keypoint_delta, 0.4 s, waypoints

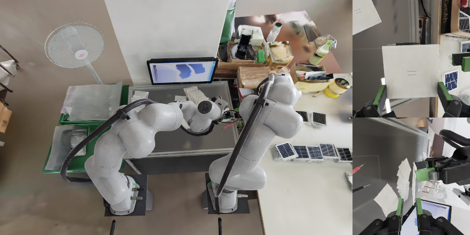R 373 1045 588, -89 46 -7, -45 -89 -11, 25. L 286 1081 545, 46 86 23, 87 -48 4, 89. Camera 1246, -1 89 46, 100 1 0

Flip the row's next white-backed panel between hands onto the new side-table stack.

R480500508500498504503506512 L501501500490506500507496500
